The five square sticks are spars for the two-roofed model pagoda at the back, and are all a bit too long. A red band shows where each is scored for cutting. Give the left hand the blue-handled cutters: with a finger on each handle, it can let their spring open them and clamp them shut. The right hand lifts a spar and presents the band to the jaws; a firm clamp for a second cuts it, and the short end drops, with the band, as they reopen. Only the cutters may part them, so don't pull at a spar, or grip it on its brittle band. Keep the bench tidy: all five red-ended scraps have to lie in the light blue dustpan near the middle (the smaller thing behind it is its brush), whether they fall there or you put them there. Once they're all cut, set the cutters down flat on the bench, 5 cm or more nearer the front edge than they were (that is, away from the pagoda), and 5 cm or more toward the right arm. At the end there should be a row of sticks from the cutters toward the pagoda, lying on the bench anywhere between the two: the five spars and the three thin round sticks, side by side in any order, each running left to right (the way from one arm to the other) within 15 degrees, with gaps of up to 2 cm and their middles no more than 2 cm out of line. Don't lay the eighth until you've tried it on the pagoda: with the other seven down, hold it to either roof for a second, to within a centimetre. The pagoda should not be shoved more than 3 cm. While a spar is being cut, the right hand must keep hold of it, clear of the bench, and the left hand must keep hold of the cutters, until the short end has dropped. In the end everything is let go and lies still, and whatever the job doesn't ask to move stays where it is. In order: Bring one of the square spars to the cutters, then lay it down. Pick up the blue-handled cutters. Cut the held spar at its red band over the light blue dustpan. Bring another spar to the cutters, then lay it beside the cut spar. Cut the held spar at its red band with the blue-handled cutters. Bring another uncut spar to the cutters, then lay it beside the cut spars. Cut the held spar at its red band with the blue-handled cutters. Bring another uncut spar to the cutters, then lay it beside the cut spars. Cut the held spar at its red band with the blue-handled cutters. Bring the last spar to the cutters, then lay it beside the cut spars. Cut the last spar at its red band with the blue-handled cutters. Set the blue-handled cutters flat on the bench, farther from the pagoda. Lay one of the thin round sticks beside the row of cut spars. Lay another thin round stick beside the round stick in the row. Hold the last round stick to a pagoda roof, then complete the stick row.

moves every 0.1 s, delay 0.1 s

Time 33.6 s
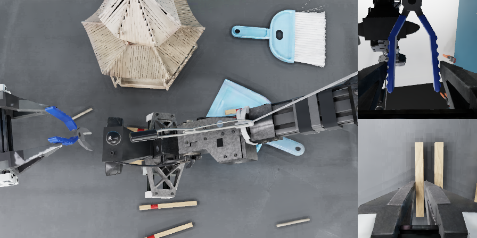C574 R481704285459591500500499600007 L451656291597514518482500598052

hold
hold
R500499499500500500514
R500499500500500501508
R500500500499500500505
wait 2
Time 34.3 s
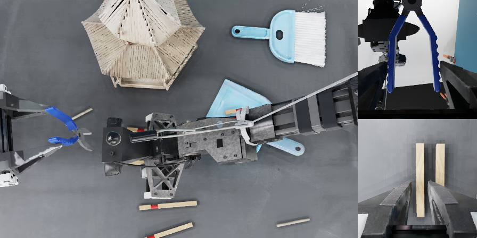C574 R480703284459591500500500600015 L451657291597514518482500598052

hold
R501492501
R501483501
R507468492
R512453482500498502500
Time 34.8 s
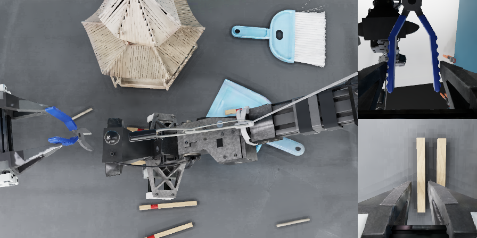C574 R482702284461592500500500600015 L451657291597514518482500598052

R527463464500495503508
R540481449500493502508
R540504451500493501510
R534518458500493501506
R520522479500496501506
